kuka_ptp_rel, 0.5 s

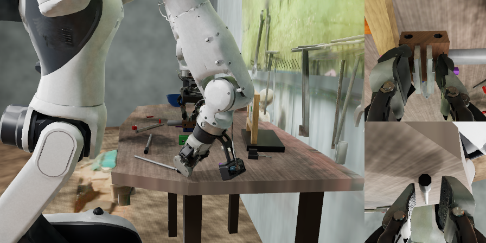R joints 23 -56 -83 -80 99 21 48, 305 -317 20, -34 35 -87, -72 -69 1, 27. L joints -31 -97 60 -91 -7 -20 -26, 363 50 74, -1 -1 -100, -99 17 1, 25. Camera 214 -1083 336, 10 97 -24, 99 -11 0

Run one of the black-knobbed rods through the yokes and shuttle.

R: PTP_REL {A1 -0.81, A2 -0.18, A3 0.21, A4 0.54, A5 0.08, A6 -0.18, A7 -0.18}
R: GRIP(0.0)
L: GRIP(0.0)
